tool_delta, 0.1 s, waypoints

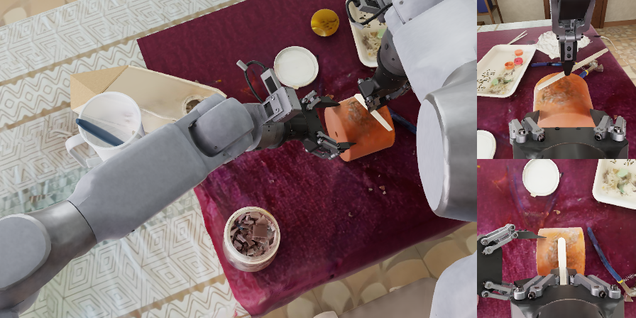R 234 906 410, 0 100 2, 93 0 36, 10. L 195 963 404, 76 59 26, 31 2 -95, 80. Camera 1065, 0 94 33, 100 0 0

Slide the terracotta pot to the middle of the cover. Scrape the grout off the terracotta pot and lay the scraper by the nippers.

R499501500500500500490 L488511504498497500494
